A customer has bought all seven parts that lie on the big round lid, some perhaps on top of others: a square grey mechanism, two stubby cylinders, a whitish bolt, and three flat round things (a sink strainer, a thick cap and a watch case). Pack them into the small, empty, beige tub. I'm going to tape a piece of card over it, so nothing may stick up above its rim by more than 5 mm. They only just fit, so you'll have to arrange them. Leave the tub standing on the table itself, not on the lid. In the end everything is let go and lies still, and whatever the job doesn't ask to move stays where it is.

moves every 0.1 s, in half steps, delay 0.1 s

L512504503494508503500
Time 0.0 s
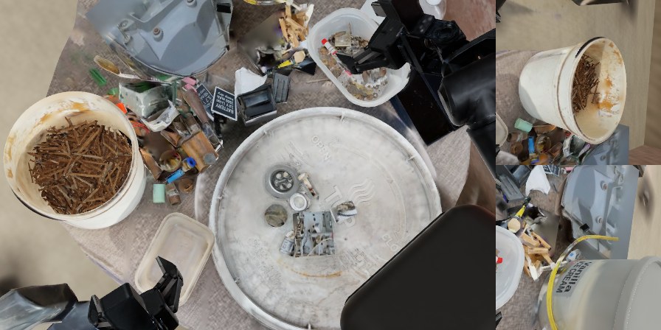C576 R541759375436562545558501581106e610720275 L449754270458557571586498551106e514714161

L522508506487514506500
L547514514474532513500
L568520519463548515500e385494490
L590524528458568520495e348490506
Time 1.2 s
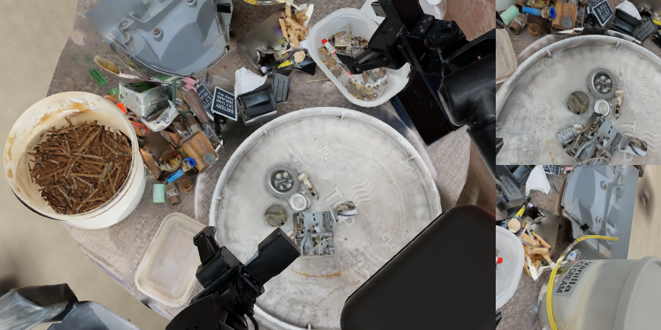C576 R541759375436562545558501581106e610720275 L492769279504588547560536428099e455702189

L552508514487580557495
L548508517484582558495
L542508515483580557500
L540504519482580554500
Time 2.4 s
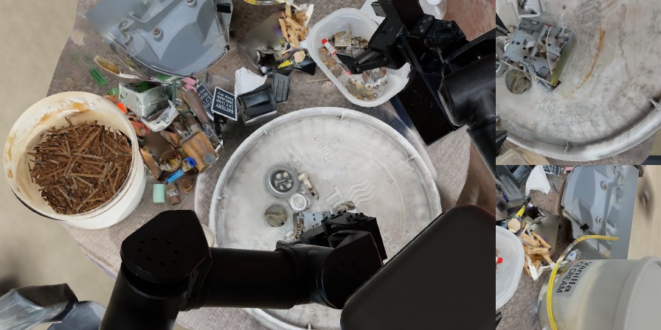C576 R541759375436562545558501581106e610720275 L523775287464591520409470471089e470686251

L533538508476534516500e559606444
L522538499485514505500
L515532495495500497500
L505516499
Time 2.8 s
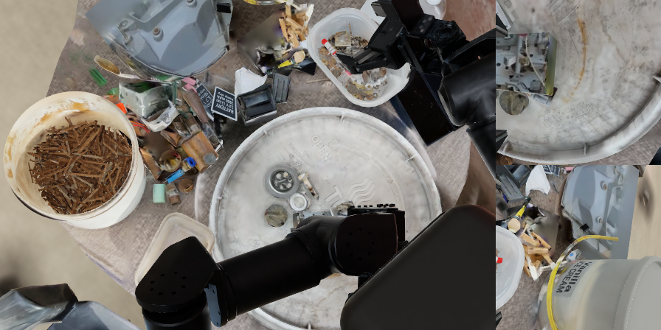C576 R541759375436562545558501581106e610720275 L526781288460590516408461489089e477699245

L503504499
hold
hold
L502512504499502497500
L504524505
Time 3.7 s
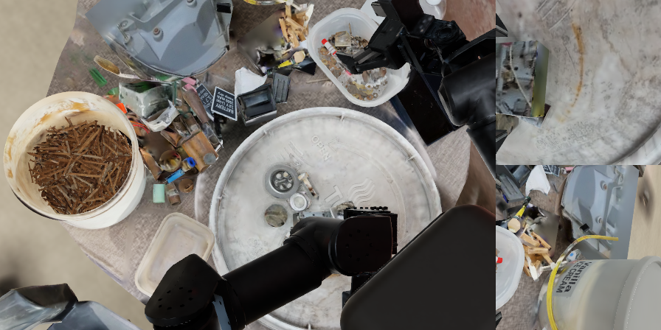C576 R541759375436562545558501581106e610720275 L527792289464592518407465491089e482705240

L504512498498500499464
L503504499500500500464
L502500501501500498473
L500500500500500500484
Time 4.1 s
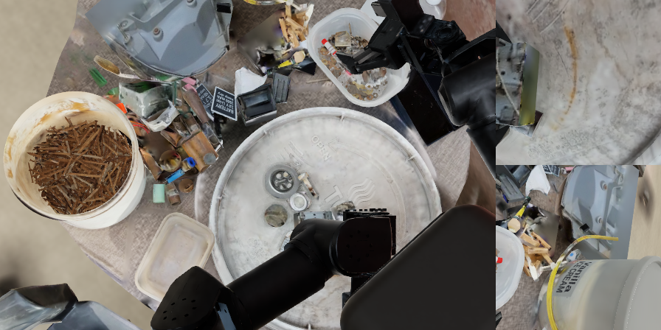C576 R541759375436562545558501581106e610720275 L528793289464592517407465492069e484708238

L500500500500500500484
L499500502500498500484
L500490500
L500480500
L485464498503494495490
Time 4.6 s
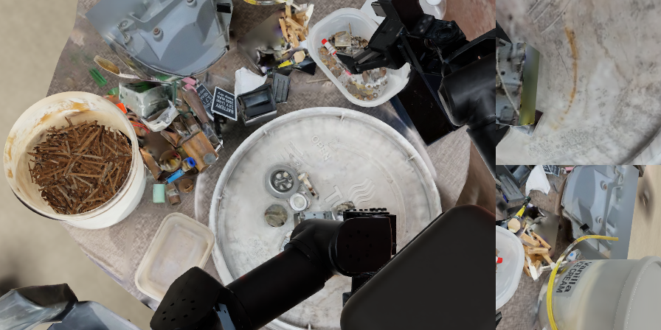C576 R541759375436562545558501581106e610720275 L528792288464592517407465491069e483708237

L467456497507486492490
L431458492512472488490
L410464487514462480490
L384476480517450475490
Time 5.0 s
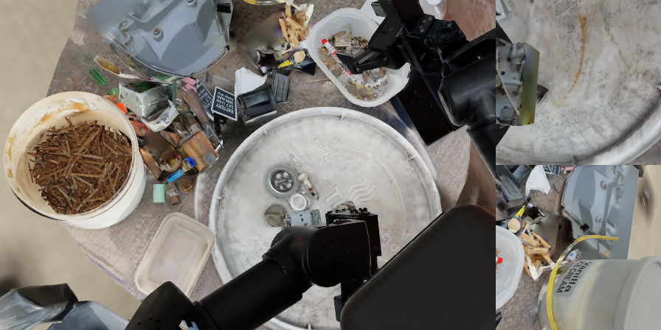C576 R541759375436562545558501581106e610720275 L519785287469593518407473476069e472707229

L372484478518444473490
L365490474515440474490
L365490474515440471490
L367490473512442472490
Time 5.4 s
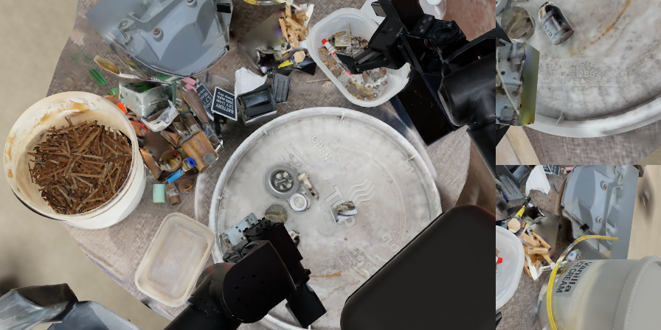C576 R541759375436562545558501581106e610720275 L494782283480596519420495440069e456703209

L365492474509442473490
L388498481508450479490e481478431
L407502485505460484490e491486448
L449510488503476488490
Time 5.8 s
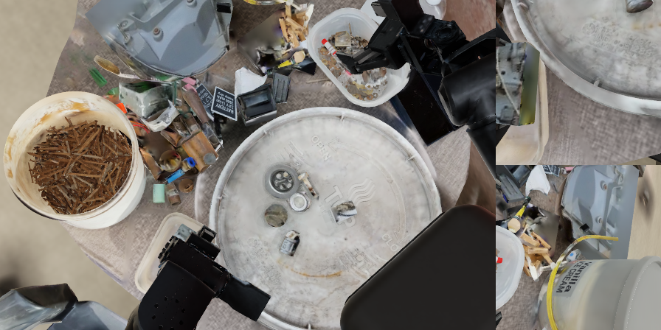C576 R541759375436562545558501581106e610720275 L470782278492598519451513414069e448697193

L465510493502486497490
L488506497
L496502500
hold
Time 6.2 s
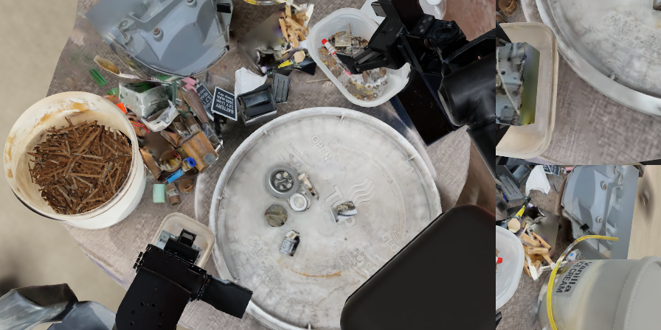C576 R541759375436562545558501581106e610720275 L465783277492598519456514411069e448697190

hold
L499508502
L497520501
L497542501501502503490
L500558500
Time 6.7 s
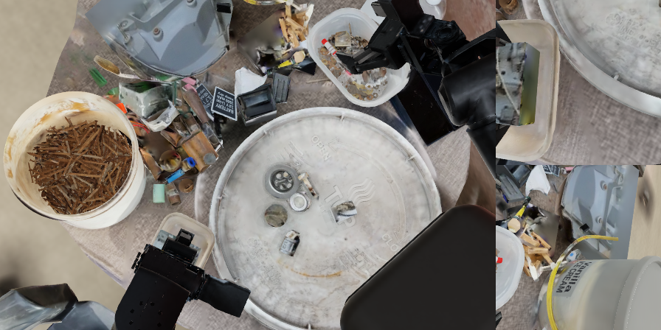C576 R541759375436562545558501581106e610720275 L464786277492598520457515411069e449698190

L504556498
L504548498
L503530499
L504518498
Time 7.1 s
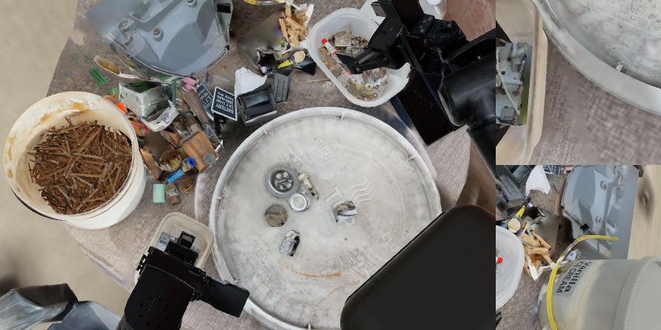C576 R541759375436562545558501581106e610720275 L464795277491598520456514411069e451700193

L503506499500502500514
L503504499500502500508
L503502499500500500506
hold
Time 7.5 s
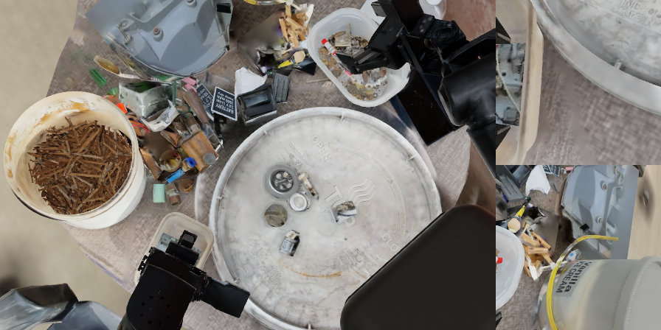C576 R541759375436562545558501581106e610720275 L464797278491598520456515411077e452701194

hold
L504502498
L504490498
L503476499
L509458501
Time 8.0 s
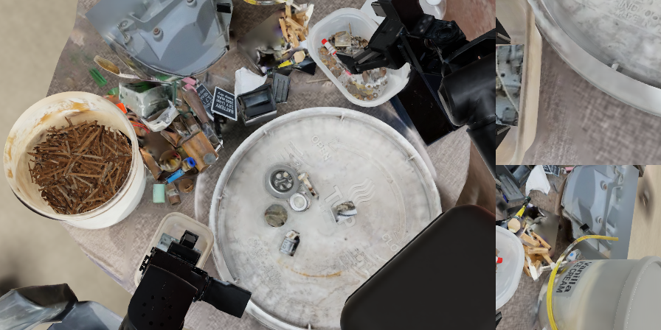C576 R541759375436562545558501581106e610720275 L465796277492598520456514411077e451701193

L515442506498500499500
L551446512495500497500
L578454518493500496500
L622476526491502492493
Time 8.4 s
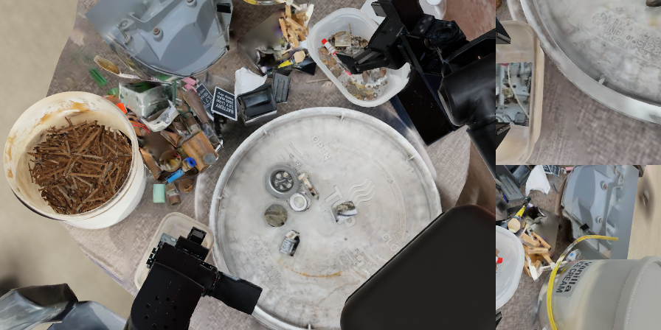C576 R541759375436562545558501581106e610720275 L471786278492598516456511411077e452701194

L644496524489502491493
L657506525487502490491
L653510521486500489494
L628514520489500491494
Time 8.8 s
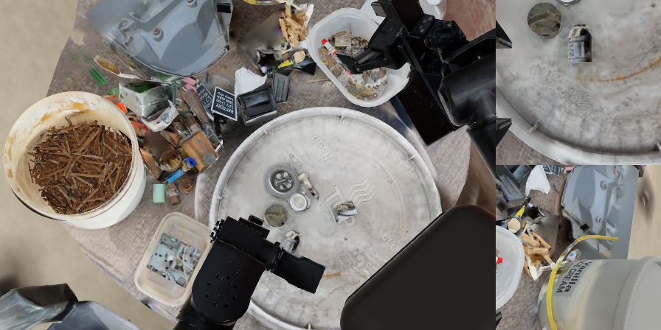C576 R541759375436562545558501581106e610720275 L499785283497600508457506410069e462709204

L605518515490502494500
L563518507492500498500
L536514505
L512510500
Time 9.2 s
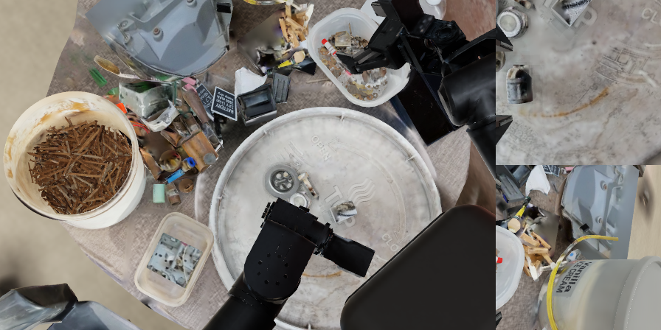C576 R541759375436562545558501581106e610720275 L517788286501600502456502410065e473714213

L504504500
hold
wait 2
L498510499500496500500
L498518499501492498500
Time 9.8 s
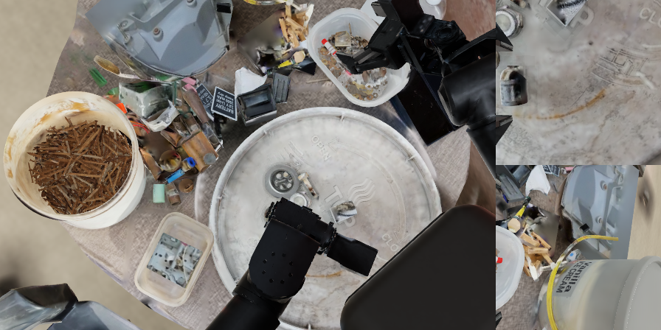C576 R541759375436562545558501581106e610720275 L517789286501600502457502410065e474715213

L499530497500490500500
L497538498500490500500
L499530497
L498518496
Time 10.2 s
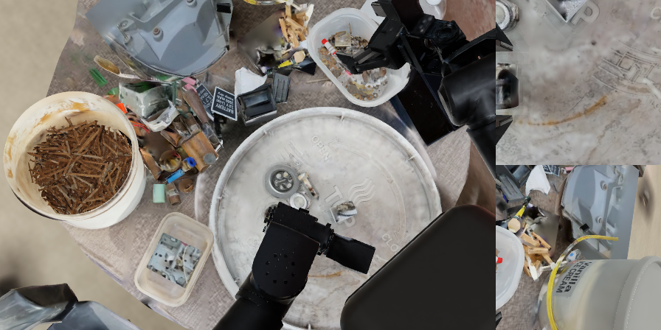C576 R541759375436562545558501581106e610720275 L517794285501600502462502407065e476716213

L500506500500500500463
L500502500500500500463
L502500501500500500474
L500502500500500500486
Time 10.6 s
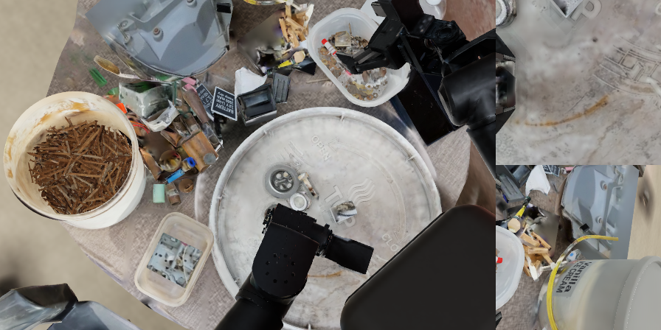C576 R541759375436562545558501581106e610720275 L517796285501600502463502407043e476716213

L500502500500500500486
L500500500500500500486
L498492499500502500490
L494482499500506500490
L476470502501524498490
L458462505502540497490
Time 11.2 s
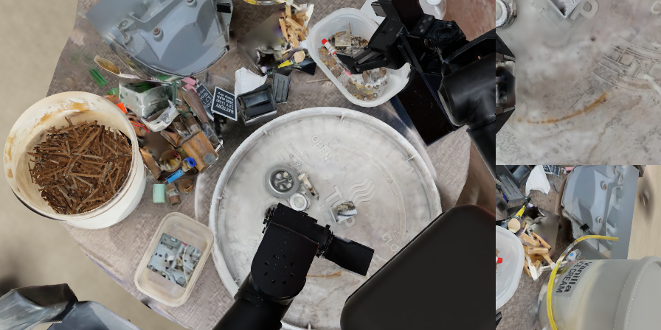C576 R541759375436562545558501581106e610720275 L517793285502600501455502411043e472713213

L424460511505560499490
L409460513509576501490
L391462515511586502490
L389466516511590502490
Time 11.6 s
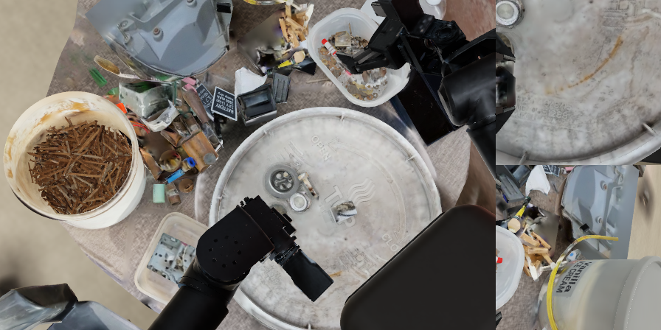C576 R541759375436562545558501581106e610720275 L503786286508600504416509446043e458702217

L382466514511588504490
L385466513513588505490
L392470513513584505490
L400476513511580504490
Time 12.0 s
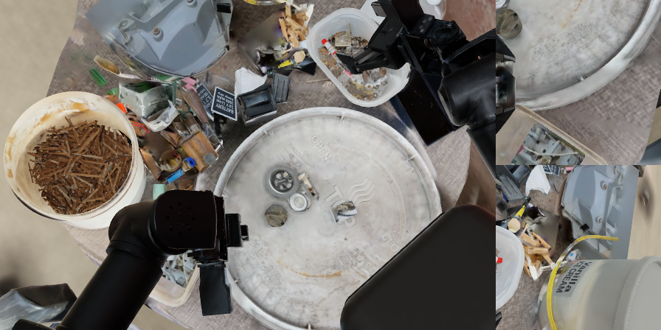C576 R541759375436562545558501581106e610720275 L486782287511599508401511501043e448689224

L423490508510562503490
L441502502507548504490
L467512497505526503490
L485516498502512501490
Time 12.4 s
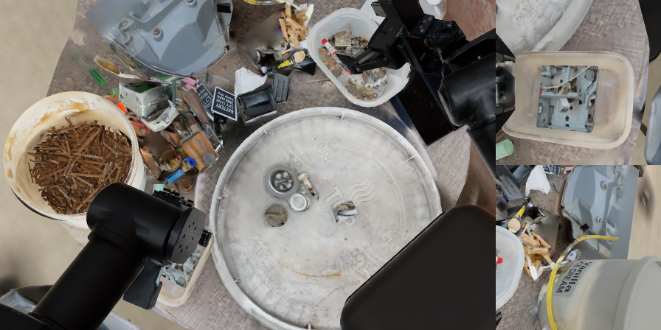C576 R541759375436562545558501581106e610720275 L472781289513599509409508541043e443679227

L497510498
hold
L500498504
L500498504
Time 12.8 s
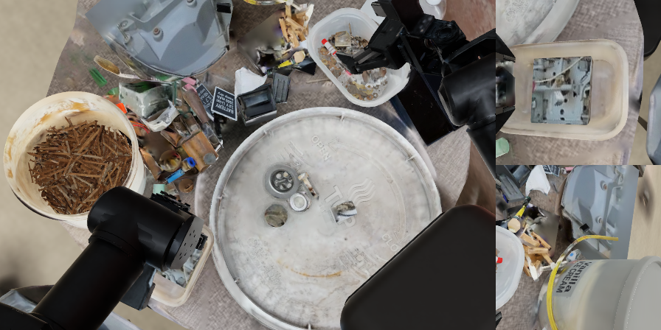C576 R541759375436562545558501581106e610720275 L471783288513599509411508544043e443678227

hold
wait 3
L500510500
L499518502
L500538500
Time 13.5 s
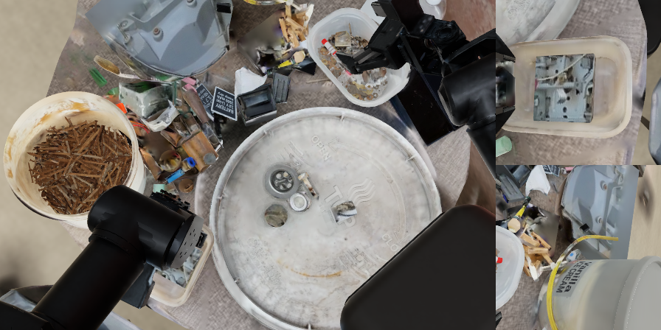C576 R541759375436562545558501581106e610720275 L471784289513599510411508544043e443679227

L502550501500502500490
L503550495
L502544492
L500528496
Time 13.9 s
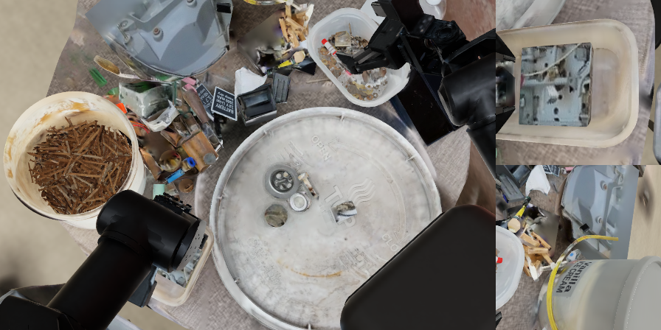C576 R541759375436562545558501581106e610720275 L470792290513599510411507545043e446682229

L502516497
L503506499500500500514
L503502499500500500509
L503500499500500500506
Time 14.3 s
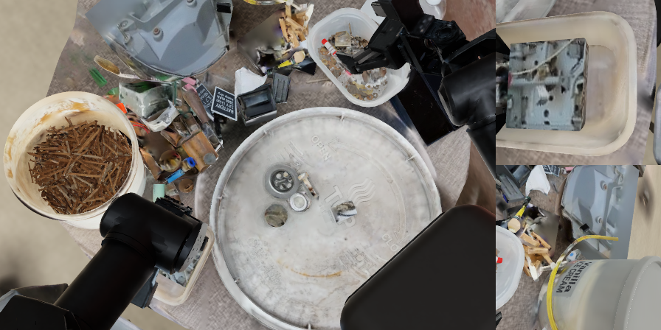C576 R541759375436562545558501581106e610720275 L470795289513599510411507545047e447684229

hold
hold
hold
L503490499
L503478499
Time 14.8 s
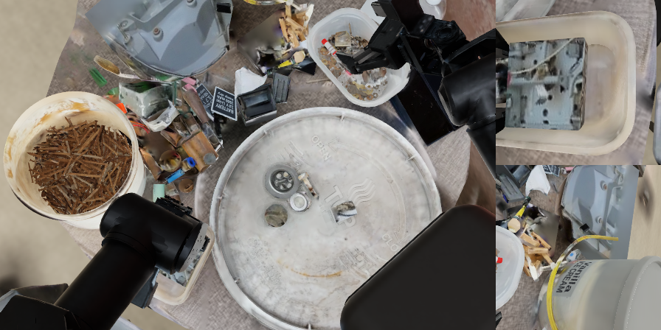C576 R541759375436562545558501581106e610720275 L471795289513599509411507545051e447683229

L502454504500498500500
L504436505502496501500
L530436513504488505500
L554444515506480506500
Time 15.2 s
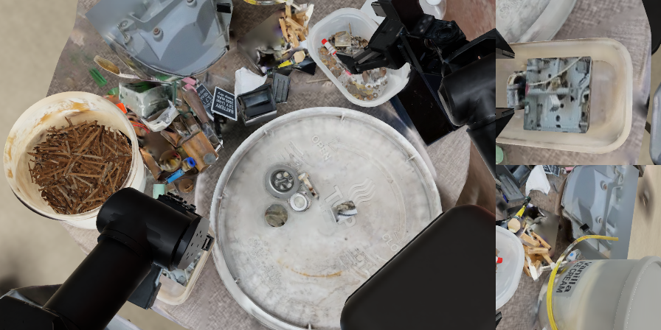C576 R541759375436562545558501581106e610720275 L473786289511599510410506542051e445681228

L598470519509470505500
L621492520512460507500
L646508516512458503505
L649512516513456501505
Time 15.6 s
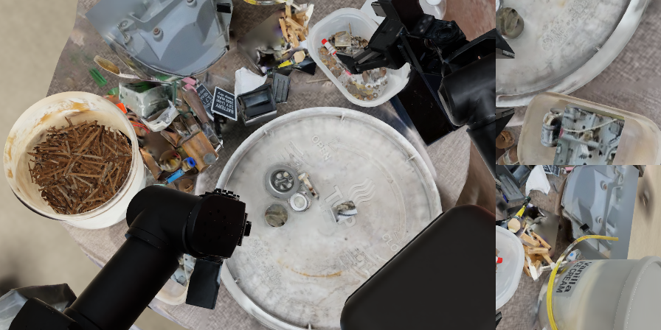C576 R541759375436562545558501581106e610720275 L491780294501598519402497519051e451690227

L651514515516456500506
L653514512516456500500
L650516510517458499500
L646516512517460499500
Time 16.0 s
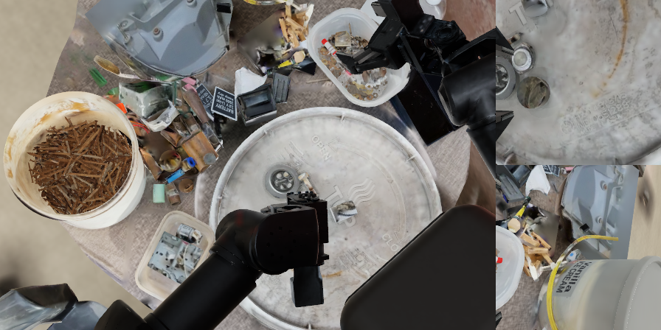C576 R541759375436562545558501581106e610720275 L519782299490595530401494486057e468706227

L618524505513468498500
L598528500509478496500
L550530497504486500500
L528526496502494501500
